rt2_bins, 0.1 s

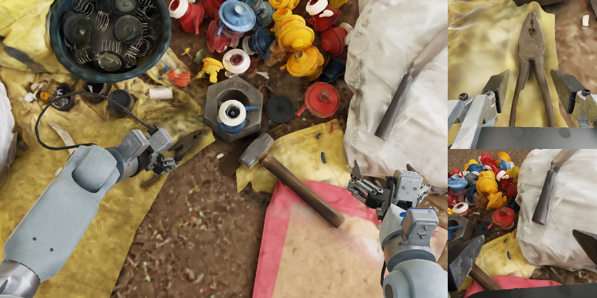R 419 -197 254, 80 15 -57, 17 -99 -3, 101. L 409 235 17, 46 -36 -81, -62 -79 0, 51. Camera 115 43 1222, 26 6 -96, 23 -97 0

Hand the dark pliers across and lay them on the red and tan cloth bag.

0 128 128 128 128 128 128 0 128 128 127 128 128 128 130
